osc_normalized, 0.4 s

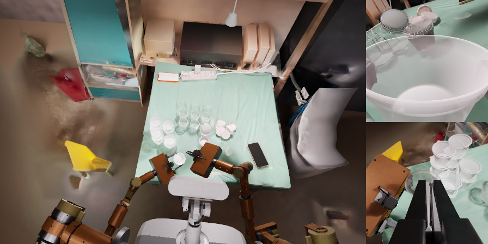R 414 26 272, 39 78 -49, 90 -43 4, 0. L 430 84 87, 62 -75 -22, -77 -53 -35, 63. Camera 26 39 1441, 43 3 -90, 10 -100 2

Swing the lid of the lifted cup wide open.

[0.000, 0.000, 0.000, 0.000, 0.000, 0.000, 1.00, 0.019, 0.011, -0.090, -0.226, 0.110, 0.113, -0.34]
